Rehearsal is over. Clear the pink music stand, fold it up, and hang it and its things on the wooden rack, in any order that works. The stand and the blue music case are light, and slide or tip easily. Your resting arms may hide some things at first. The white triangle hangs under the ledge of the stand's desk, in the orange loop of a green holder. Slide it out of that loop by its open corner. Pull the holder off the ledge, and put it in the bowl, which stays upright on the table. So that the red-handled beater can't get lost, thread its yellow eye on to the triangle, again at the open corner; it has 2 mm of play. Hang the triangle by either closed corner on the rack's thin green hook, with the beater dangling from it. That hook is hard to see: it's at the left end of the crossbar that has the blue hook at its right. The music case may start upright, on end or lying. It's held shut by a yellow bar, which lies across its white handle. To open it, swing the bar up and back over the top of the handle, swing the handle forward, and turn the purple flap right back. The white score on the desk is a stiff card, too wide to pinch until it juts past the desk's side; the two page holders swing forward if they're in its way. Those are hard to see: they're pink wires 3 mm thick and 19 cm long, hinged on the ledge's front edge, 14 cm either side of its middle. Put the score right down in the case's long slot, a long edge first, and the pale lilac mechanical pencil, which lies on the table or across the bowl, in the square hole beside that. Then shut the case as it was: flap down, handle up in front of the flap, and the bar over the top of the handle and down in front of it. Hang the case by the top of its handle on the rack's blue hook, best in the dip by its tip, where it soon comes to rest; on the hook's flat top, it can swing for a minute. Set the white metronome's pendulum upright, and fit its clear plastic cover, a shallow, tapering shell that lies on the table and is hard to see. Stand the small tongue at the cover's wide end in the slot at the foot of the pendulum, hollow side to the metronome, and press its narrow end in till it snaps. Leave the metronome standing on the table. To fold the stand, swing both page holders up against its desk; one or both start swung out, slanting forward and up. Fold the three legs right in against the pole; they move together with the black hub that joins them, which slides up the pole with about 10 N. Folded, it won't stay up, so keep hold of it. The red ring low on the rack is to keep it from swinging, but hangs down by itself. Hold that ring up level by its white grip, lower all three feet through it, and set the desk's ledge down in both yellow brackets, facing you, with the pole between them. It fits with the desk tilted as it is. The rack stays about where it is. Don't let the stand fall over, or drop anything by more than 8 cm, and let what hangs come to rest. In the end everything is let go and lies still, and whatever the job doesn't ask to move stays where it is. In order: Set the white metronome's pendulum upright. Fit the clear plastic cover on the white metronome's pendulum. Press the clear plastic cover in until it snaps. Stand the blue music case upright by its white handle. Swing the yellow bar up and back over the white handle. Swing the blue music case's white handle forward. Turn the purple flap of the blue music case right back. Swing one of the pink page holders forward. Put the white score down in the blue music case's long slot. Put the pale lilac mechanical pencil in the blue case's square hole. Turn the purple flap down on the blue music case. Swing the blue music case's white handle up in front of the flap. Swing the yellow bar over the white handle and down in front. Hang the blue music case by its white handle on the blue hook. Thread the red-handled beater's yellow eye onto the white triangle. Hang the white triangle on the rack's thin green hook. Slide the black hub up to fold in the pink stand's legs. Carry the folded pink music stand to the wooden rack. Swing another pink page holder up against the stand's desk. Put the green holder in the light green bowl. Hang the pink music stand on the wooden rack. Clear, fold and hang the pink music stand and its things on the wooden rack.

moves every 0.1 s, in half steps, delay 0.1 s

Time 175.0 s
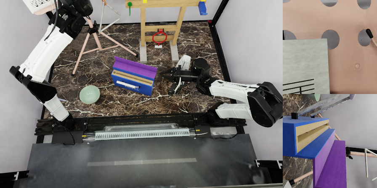C567 R522672351402513517487401501000 L436580410467487594594496532000

L474492485
L475492486
L475492486502496497500
L475492486502494497500
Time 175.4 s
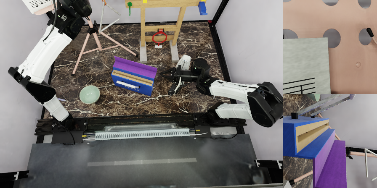C567 R522672351402513517487401501000 L436580409468487594595496532000

L475492486502496497500
L477490488502494497500
L479490491502494497500
L484494495502494497500
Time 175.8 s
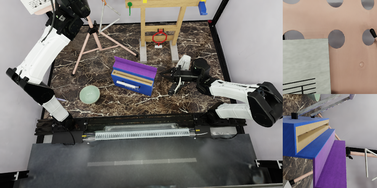C567 R522672351402513517487401501000 L434579408468487594595495532000

L491500499
L494500501
L496500500
L496500500
hold
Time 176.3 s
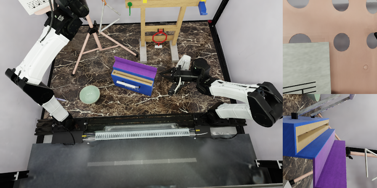C567 R522672351402513517487401501000 L433579408467487594594494532000

hold
hold
hold
hold
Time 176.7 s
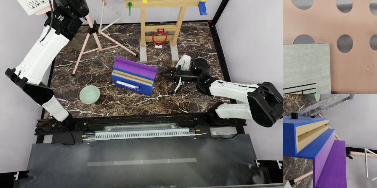C567 R522672351402513517487401501000 L433578408466487593594494533000

hold
L519498486
L534492470
L544482454502504497514
L551470443507512493505
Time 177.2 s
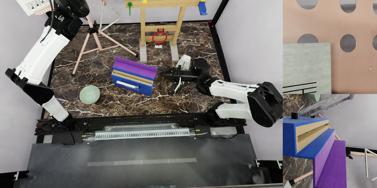C567 R522672351402513517487401501000 L433579406464487592593492536001

L537454446517522485505
L514442452526528479500
L498438458532532473505
L500436467535538468505
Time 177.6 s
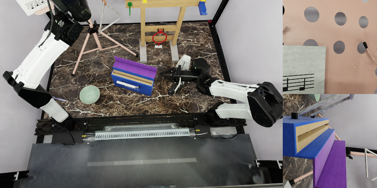C567 R522672351402513517487401501000 L436574399467484593594484530002

L504440472537544469506
L511444476537548469505
L514450475536550473505
L513446473538550474500
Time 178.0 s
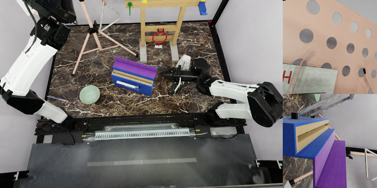C567 R522672351402513517487401501000 L430566393475473593592464514006

L508446469540550476500
L501446465541552477500
L492448461545552479506
L485450457547552483506
